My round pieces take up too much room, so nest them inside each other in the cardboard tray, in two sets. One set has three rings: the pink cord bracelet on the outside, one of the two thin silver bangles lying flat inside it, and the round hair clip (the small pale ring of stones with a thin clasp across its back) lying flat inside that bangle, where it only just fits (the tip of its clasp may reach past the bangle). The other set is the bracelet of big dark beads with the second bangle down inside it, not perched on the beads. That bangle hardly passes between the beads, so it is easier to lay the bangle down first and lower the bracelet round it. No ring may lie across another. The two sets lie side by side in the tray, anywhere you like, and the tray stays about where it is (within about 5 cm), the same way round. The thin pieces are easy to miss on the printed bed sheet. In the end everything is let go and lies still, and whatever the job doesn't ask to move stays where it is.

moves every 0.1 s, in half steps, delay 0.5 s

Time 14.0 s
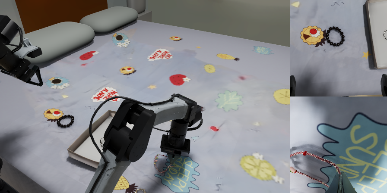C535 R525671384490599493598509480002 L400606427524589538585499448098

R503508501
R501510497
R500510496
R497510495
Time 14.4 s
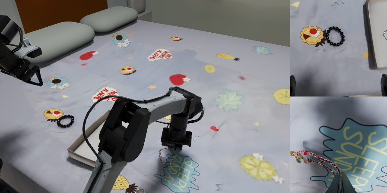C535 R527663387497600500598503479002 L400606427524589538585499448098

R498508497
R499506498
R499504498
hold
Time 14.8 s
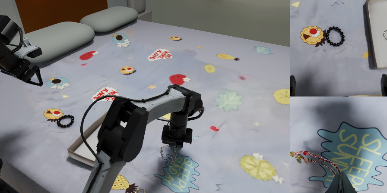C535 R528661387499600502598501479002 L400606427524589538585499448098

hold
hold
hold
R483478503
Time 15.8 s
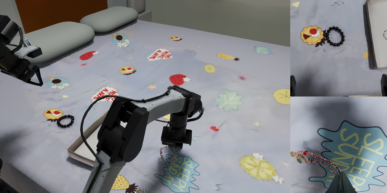C535 R527662387499600501598502479002 L400606427524589538585499448098

R415476503494466501500
R414476502496464500500
R416472501496464500500
R418470501497464499500
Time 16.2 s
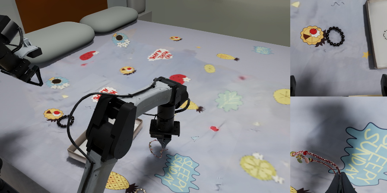C535 R516655390499600501599501489002 L400606427524589538585499448098

R417468502497464499500
R416470501497464499500
R417472500496466500500
R417476500494466499500
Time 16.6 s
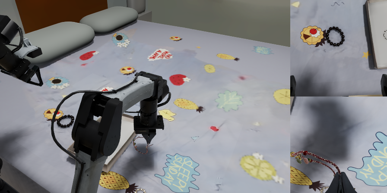C535 R502652393499600499600501506002 L400606427524589538585499448098

R417476500494466499500
R419476499494466499500
R420490500496464500500
R424502503497464499500
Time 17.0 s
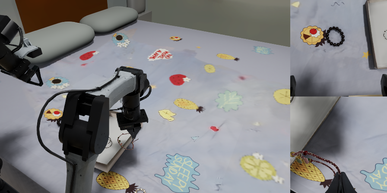C535 R489649395500600499597501525002 L400606427524589538585499448098

R431510503499466498500
R456538501499474498500
R480558503502480499500
R496558505504486500500
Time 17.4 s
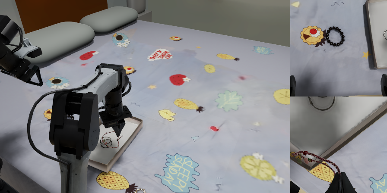C535 R475648397500600496591501542002 L400606427524589538585499448098

R503554512507490500500
R505552520509494499500
R511554521509496499500
R513556520507496500500
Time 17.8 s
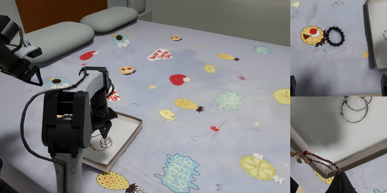C535 R463652397501600493582503556002 L400606427524589538585499448098

R514548519
R516546518
R517544516
R515546509
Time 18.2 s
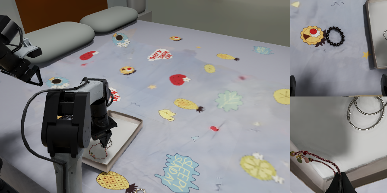C535 R463662396501600493580503560002 L400606427524589538585499448098

R513542506
R511538498493500500500
R509542492489500502500
R508540495491500501500
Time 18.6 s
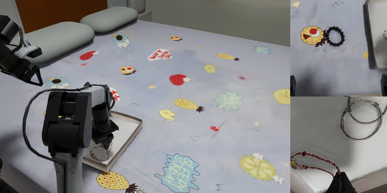C535 R464667399502600497580500560002 L400606427524589538585499448098

R511536498494500501500
R509532499
R508528497
R507524496
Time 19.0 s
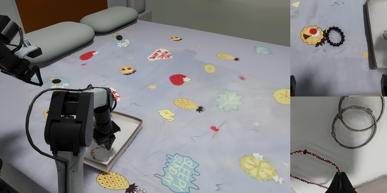C535 R465670401502600498580499560002 L400606427524589538585499448098

R506520494494498501500
R506520494494498501500
R506520494493498500500
R506520494494498501500
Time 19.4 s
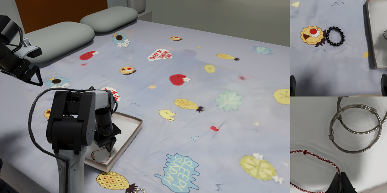C535 R466673401502600498580500560002 L400606427524589538585499448098

R506516494
R502508496
R502506496
R501506497
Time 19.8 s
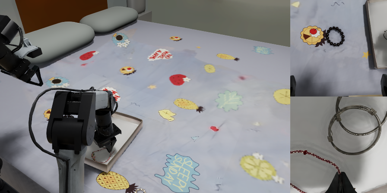C535 R466674401502600498580500560002 L400606427524589538585499448098

R501504497
R501504497
R501504497
R501504497
